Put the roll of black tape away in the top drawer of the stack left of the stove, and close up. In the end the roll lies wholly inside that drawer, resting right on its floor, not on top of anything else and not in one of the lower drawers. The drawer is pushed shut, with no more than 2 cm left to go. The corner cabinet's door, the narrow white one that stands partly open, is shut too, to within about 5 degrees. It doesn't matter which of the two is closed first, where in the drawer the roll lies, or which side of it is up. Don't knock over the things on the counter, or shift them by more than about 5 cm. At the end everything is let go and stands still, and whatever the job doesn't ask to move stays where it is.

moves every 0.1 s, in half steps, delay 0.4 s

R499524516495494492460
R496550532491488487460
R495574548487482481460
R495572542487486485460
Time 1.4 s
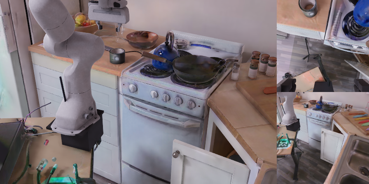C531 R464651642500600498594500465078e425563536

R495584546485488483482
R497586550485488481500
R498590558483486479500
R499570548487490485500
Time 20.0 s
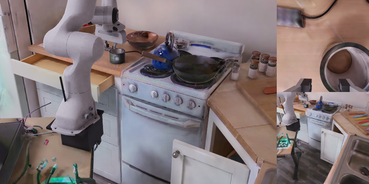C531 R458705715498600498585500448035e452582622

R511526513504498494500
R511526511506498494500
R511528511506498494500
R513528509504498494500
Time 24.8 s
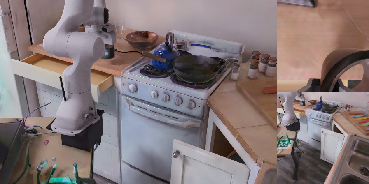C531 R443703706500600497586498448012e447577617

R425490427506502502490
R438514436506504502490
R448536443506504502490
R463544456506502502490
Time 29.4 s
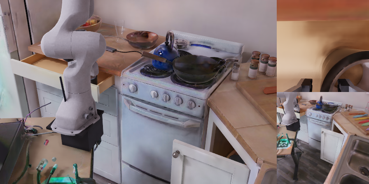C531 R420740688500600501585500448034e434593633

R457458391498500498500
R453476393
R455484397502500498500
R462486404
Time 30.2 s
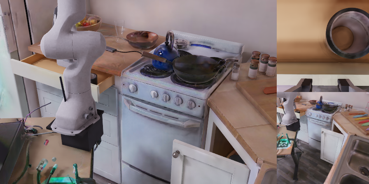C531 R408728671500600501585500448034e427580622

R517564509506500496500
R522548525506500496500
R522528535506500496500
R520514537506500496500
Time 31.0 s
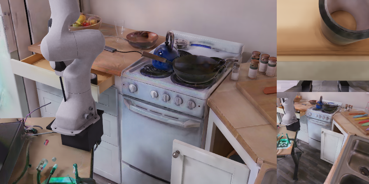C531 R408739666505600508585500448034e412588626

R557510598540500475500
R559512604542502471500
R559512604544500471500
R561512604544500471500
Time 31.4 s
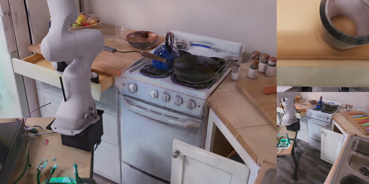C531 R411739671508599514586501448034e408591626

R559514600544500473500
R554514595540500475500
R545514579535500480500
R536514562525500484500
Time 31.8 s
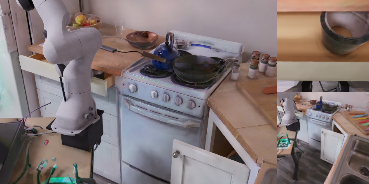C531 R418739684520592533586500448034e391601623

R529512548515502491500
R529512538510504493500e499540512
R532508534508504495500
R532508532506504496500
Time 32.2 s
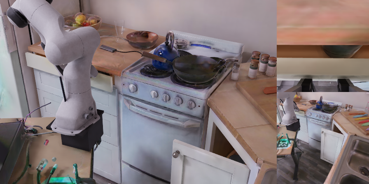C531 R424740695529582549586500449034e380616621

R534508530506502496500
R534508530506502496500
R534508530504502496500
R534508530504502494500
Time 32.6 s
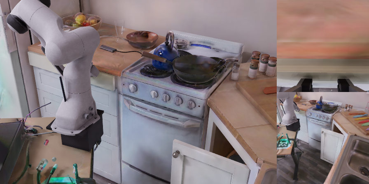C531 R426740700531579553586501449034e378621621

R534508530504502494500
R532508524504502494500
R529508520
R525508516
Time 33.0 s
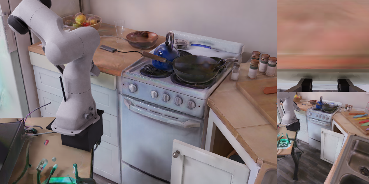C531 R427740702531578554586501449034e378622622

R525508512
R523508513
R525508510
R523508509
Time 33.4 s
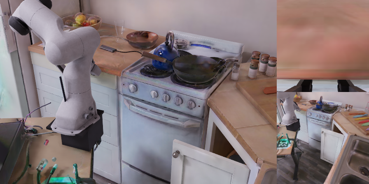C531 R428740704532578555586501449034e379624623

R520508507
R520508507
R520508507
R505508480492502503500
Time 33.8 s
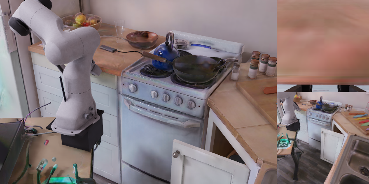C531 R429740705532577555586501449034e379624623

R489508453484502507500
R480508437481502509500
R468494414475502514500
R459474398469502516500
R461460398467502516500
R480416403465502520500
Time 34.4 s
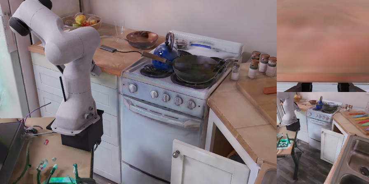C531 R428741704532578555586501449034e379624623

R496378410463502522500
R520350414459502521500
R519376427467502518500
R523370424467500516500
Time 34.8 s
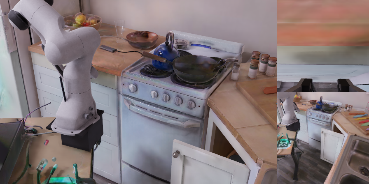C531 R424741695528584547586500449034e382615622

R543386421464502508500
R567394417460504501500
R575408423462502497500
R578420431466502494500
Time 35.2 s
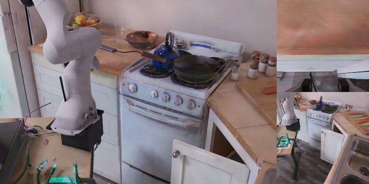C531 R428725690524591535585498447034e397592620

R572434435470500494500e567436429
R544456443478498497500e544456445
R554452440476498496500
R570444435471500492500
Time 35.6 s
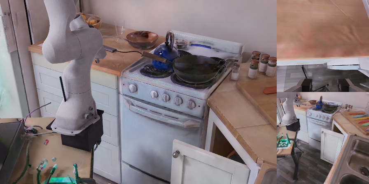C531 R440711685528594518582487444034e413575612

R588428430471500492500
R598412431476500494500
R596406431486498499500
R591406428492496505500
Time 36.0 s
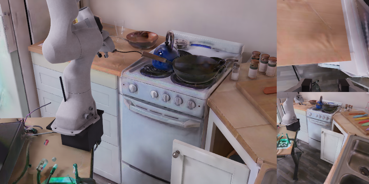C531 R453703681534594507579476444034e420569605

R581408422501494512500
R573410419509494517500
R565412416520494523500
R562412414528492528500e661514263
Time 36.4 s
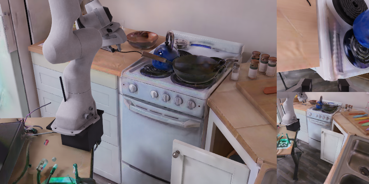C531 R473691676542591498575464445034e430564597

R560416408536492532500e632536249
R558418404540490531500
R542440405536494530500
R524460410534496526500
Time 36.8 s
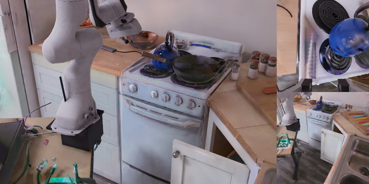C531 R491676669542591502576466445034e449560577

R512480415530498524500
R492494440521496519500
R490508441519500519500
R492518436517502519500
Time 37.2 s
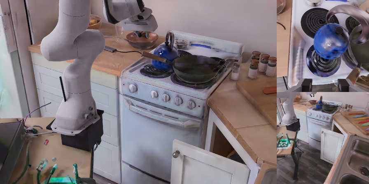C531 R508664656532593517578484439034e462563549

R499524426517506519500
R490520441515502515500
R486524439515504517500
R482530439513508519500
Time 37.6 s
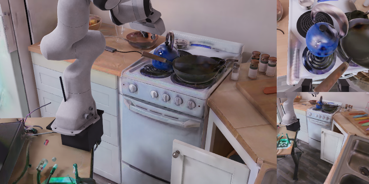C531 R514662646525594524575497434034e464570533

R485538431513510521500
R478530447513506517500
R477534449513506517500
R475538450511510517500
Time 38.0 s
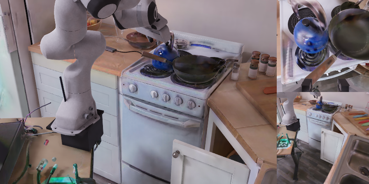C531 R520665635521594525568504427034e463573525

R476546441511512519500
R471538458511508515500
R471540458511508517500
R471544458511510517500
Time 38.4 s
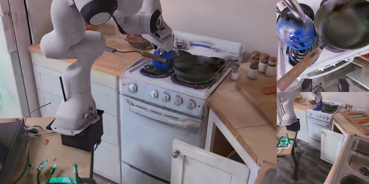C531 R524671625517595525560510421034e461576520

R473552450509514519500
R470540466509508515500
R472542466509508515500
R474544464509510513500
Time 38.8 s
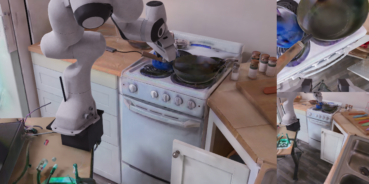C531 R527677614513596524550514415034e459577517

R477552455509512515500
R476542468507508512500
R480544465507506510500
R485544461505506510500
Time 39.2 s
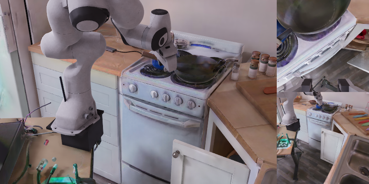C531 R529684605509597523540518410034e458579515

R491552453503506510500
R488542467503502508500
R488544467502500506500
R490546467500500504500
